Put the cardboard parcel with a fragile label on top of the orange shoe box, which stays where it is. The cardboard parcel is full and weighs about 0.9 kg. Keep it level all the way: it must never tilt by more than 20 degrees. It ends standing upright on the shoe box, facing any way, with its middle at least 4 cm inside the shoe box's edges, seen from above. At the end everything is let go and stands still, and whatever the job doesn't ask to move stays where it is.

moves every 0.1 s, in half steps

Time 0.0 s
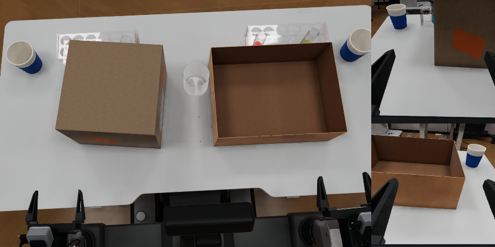C576 R591689264491500600600498509094 L426698254499505600600503501095

R488496509494490498500 L503492510496502500460
R475492519490482496500 L509484520492502502460
R458488530482472493500 L510480533488504501460
R450486538480468491500 L502474538488500499460
R444486543481464489500 L506472544488506499460
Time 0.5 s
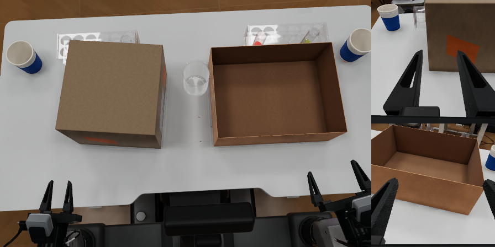C576 R582687270473512595596494528094 L428693261503511599600503497027

R440488545479464489500 L502472546490504499466
R436490545480464491500 L502474546490506499481
R438490547482466491500 L498476548492506500500
R440496545484468491500 L497476550494508498500
R440496547484472493500 L487480549494506498500
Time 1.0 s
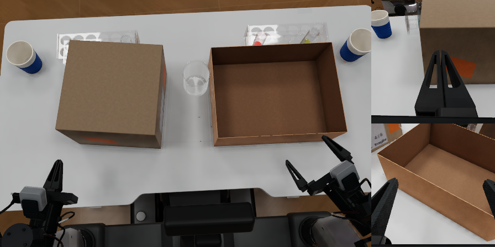C576 R568685279450526582584493554094 L429687271510516598599501490000

R436498545486472493500 L485480549494508498500
R434500543488470493500 L482480549494506498500
R436502543488472493500 L481482551496508498500
R436504545490474494500 L481484551498510498500
R434506543492474496500 L477490551498510498500
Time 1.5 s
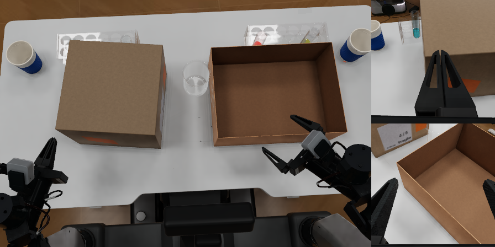C576 R551685289432537563567495574094 L426682284520519596598499480000

R434510543492476496500 L475492551498512498500
R434510541492476496500 L473494551498514496500
R432510541492476498500 L471496551498512496500
R434512541494478498500 L471502551500512496500
R434516541494478498500 L474504549502516496500
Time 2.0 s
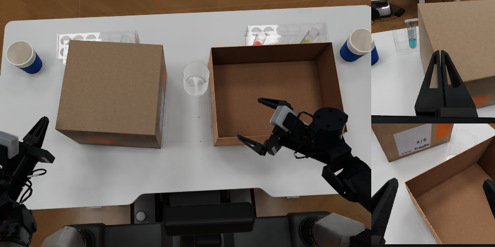C576 R535687298422542546550498587094 L421681296534517593594496467000

R432516539496478500500 L472510549500516496500
R432516539496480500500 L470512549500516498500
R432518537496480500500 L472518547502518496500
R432518537498480502500 L474522547502518496500
R434522537498480502500 L476528545502520496500
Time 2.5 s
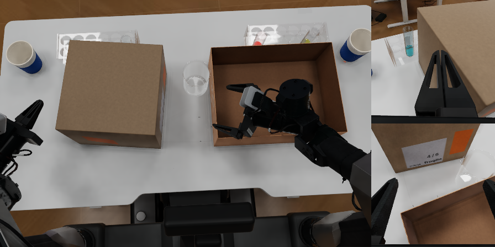C576 R519690306415542531534500594094 L416684307549515586587494451000

R434524537498480502500 L478528545502520496500
R432522537498480502500 L482534543502520496500
R432524537498480502500 L486538541502520496500
R438524533500482504500 L492538538502518496500
R447522527500486504500 L496534532502516498500
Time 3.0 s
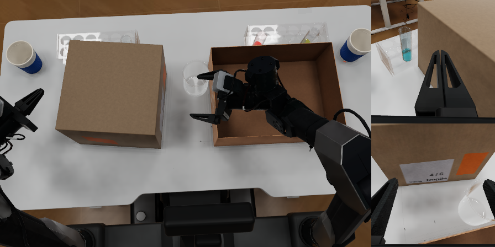C576 R505693313410540517519501598094 L413691315562511578578493438000

R457520522500490502500 L501526524502514498500
R473512513500494502500 L499514514502508498500
R479510511500494502500 L501512510502506500500
R479508511502494502500 L503512510502508500500
R477510511502494502500 L503514512502508500500
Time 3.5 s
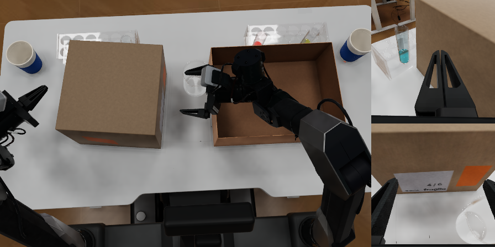C576 R498696316408538511512501599094 L413696319569509572573492432000

R482512507 L501512510
R484512507500496502500 L504510508500504500500
R486510507500496502500 L504508508502506500500
R486510509500496500500 L504508508502506498500
R484508509500496500500 L502510508500506498500
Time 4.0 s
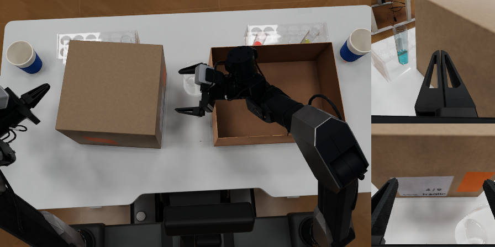C576 R494697318408537508509501600094 L414698321571508570570493429000

R490506505 L502508504
R494506502
R498504502
R498504502
R500504502
R500504502
hold
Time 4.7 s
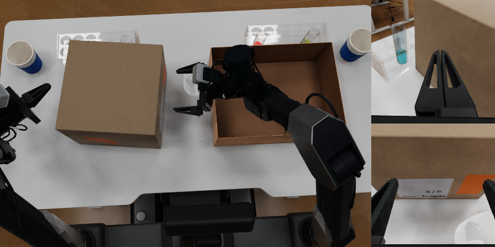C576 R493698318408537507508501600094 L414699322572508569569492428000

hold
hold
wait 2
R484506499 L516504495
R466510496500498500500 L531510490500498500500
R454516492 L541514484
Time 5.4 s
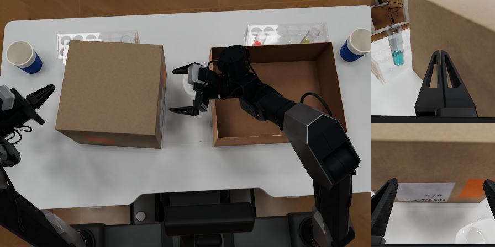C576 R490699318407537506507501600094 L417700321572508569569493428000

R454516492 L541514484498498500500
R460506490500496502500 L539508486498502500500
R467496488 L539504488498506498500
R467486484504494506500 L539496488500510498500
R463478478508492508500 L543496486500516498500
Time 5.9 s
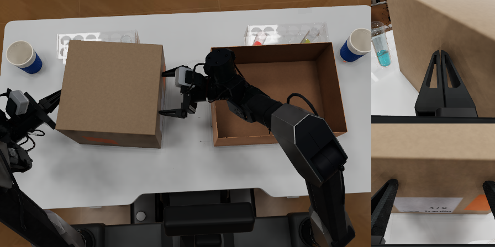C576 R483700317407537505506501600094 L424701319573508568569493428000

R463452476509490510500 L545478484500518498500
R463426474511490513500 L549458482504520500500
R472398467511490513500 L551422477506520500500
R480370459513490515500 L556392471510520503500
R484346455513490515500 L558372467512518503500
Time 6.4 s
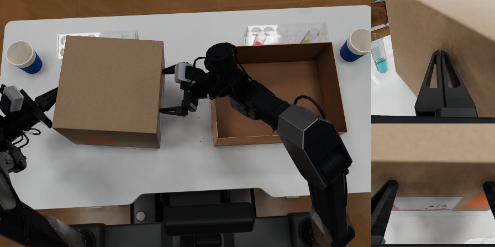C576 R484691316408539504506503600094 L425690317573509568569490428000

R486340455513490515500 L560368465512518503500
R488344457513490515500 L560368467510520503500
R492350458511490513500 L562366469510520503500
R506358458511492513500 L576372468512524503500
R522368457511494513500 L590380464512530503500
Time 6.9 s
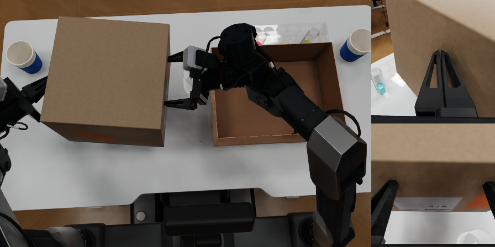C576 R490666312408539506507503600094 L431665314574509567567490427000

R536398458511496511500 L604408465512536501500
R544422460511496511500 L608432465512538499500
R548448460509498510500 L612460468510540499500
R550464462508498508500 L612472468510540499500
R552474467508498508500 L612474470510540499500
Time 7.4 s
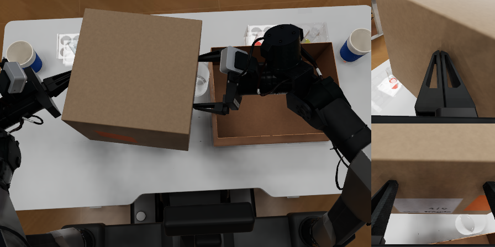C576 R506657307408538511513501599094 L448658313584506553554491416000

R554476469508498508500 L612478470510540499500
R554476471508498506500 L612478470508542496500
R553474473510498506500 L610478471510542497500
R553476473508500506500 L610478471510540497500
R555478473508500506500 L612478472508540496500
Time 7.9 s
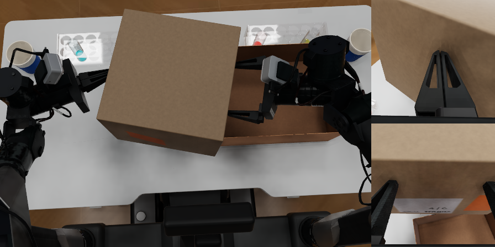C576 R524657304409538517519501598094 L466658313593504536536490407000

R557478475508500506500 L612478470510540497500
R557478477508498506500 L610476469510540497500
R557480479506498504500 L610478471508540494500
R555480481506500504500 L610478471508538494500
R555478481506500506500 L608478471510538495500
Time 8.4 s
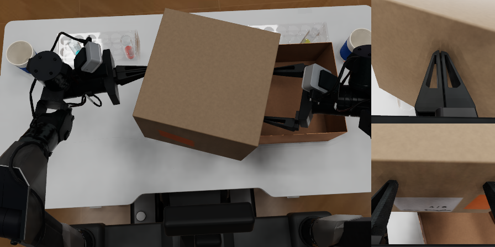C576 R542657301411540523525502597094 L485658314599501517517490402000

R555478483508500506500 L610476469510538495500
R553478483508500506500 L608476469510538495500
R551476485506500506500 L608478469508538494500
R551480487506500508500 L608484469508538494500
R551486489506500508500 L608488469508536494500
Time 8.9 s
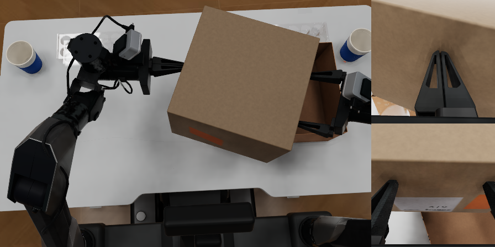C576 R559657299413541529532500595094 L503658316600499496496491400000

R536500492504498508500 L596500469506530494500
R524504491501498510500 L582506468506526496500
R504508492503496510500 L560506463506522496500
R490510492503494510500 L546506458506518496500
R482506491506492508500 L538500456508514494500
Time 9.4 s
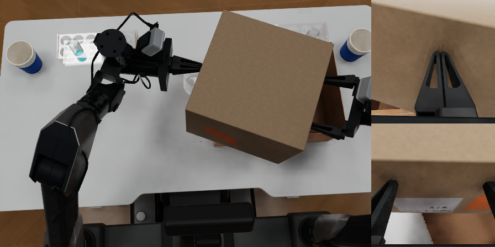C576 R566663299414540531535502594094 L511665318599498489488490401000

R483498489506492508500 L536494454508514496500
R487500489504494504500 L528498463504510498500
R490502492502496502500 L521502473502508498500
R490500492 L521502475500508498500
R496498492 L513500483500506500500
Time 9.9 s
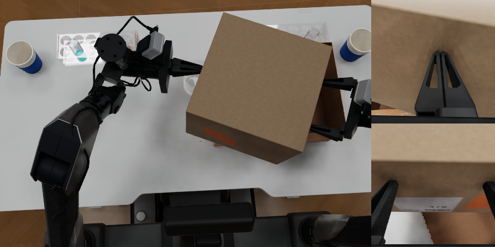C576 R566665299414540531535501594094 L511666318599497489489492401000

R500500492500498502500 L507500488
R502498492 L503500490498504500500
R504498494498500500500 L498500494
R506500496 L494500498500500500500
R508502498 L490500501
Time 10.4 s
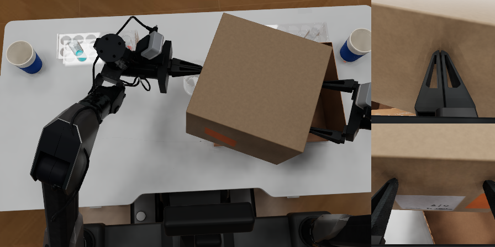C576 R567665298413540530533500594094 L511666317599497488488492401000

R508502498498502498500 L488500505498498502500
R510502501 L488500507
R506502500 L490498505
R504502500 L494496504
L496496502
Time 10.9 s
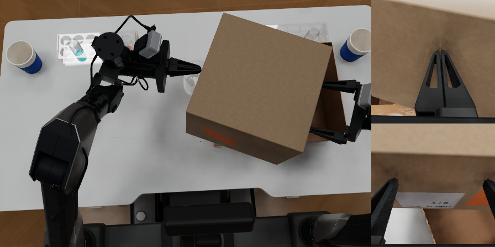C576 R568665297414540530533501594094 L510667318599498488488490401000

L496496502
L496496502
L496496502
L496496502
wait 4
R514484495504510500500 L486482505502496498527
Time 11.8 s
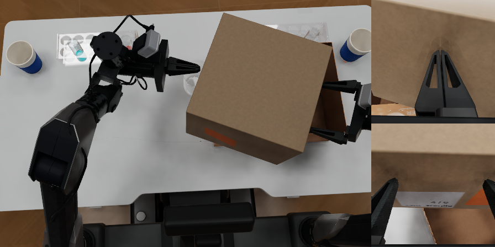C576 R568665298414541531535501594094 L509666319599498489489491401004

R529466489508518498500 L469464510504494498527
R535454484512522499500 L461454512506492496540
R533452482514522499500 L461454512506492496540
R533454484514522499500 L465460512506494498540
R531454484512522497500 L465460512506492498540
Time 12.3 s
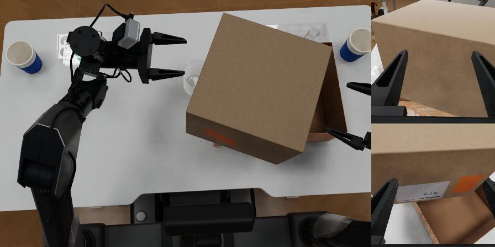C576 R577656295422539549551493586094 L500656321600496494494496400074

R519470489508514498500 L478474507502494498527
R506486494504506500500 L492490504500498500513
hold
hold
hold
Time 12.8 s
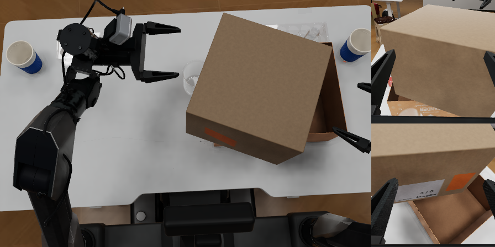C576 R578653294424538553554491583094 L498653322600495496496497400094

hold
hold
hold
hold
hold
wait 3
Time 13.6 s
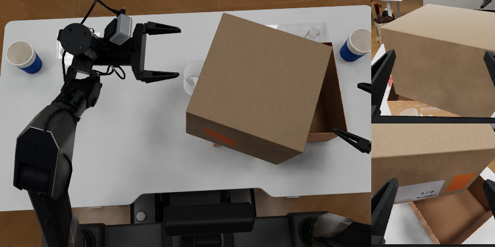C576 R578653294424538554554491583094 L498654322600496496496496400094

hold
hold
hold
hold
hold
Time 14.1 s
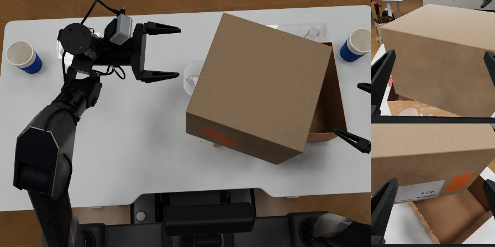C576 R578653294424538553554491583094 L498654322600496496496496400094

hold
hold
hold
hold
hold
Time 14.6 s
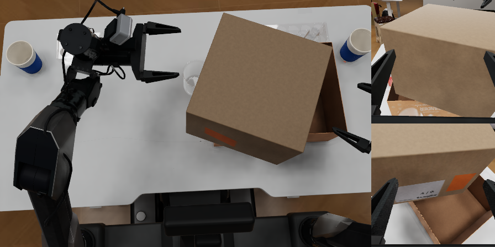C576 R578653294424538553554491583094 L498654322600496496496496400094

done
